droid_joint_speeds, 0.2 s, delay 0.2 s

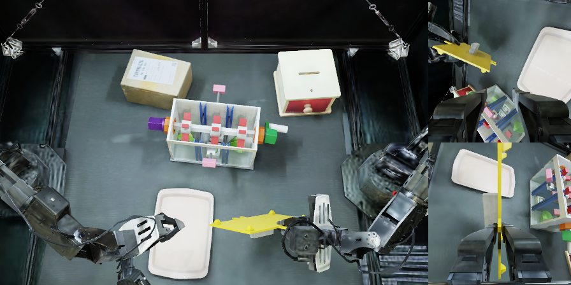R joints 54 -15 43 -54 61 74, -143 -177 169, 26 69 -68, 93 0 36, 4. L joints -39 -1 19 47 52 12, -158 55 213, 20 -68 -70, -19 68 -71, 35. Camera -308 -24 1066, 37 0 -93, 0 -100 0

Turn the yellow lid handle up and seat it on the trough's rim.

[-0.42, -0.15, 0.07, 0.52, -0.62, 0.97, 1.00, 0.01, 0.03, -0.04, 0.00, -0.01, 0.01, 0.44]
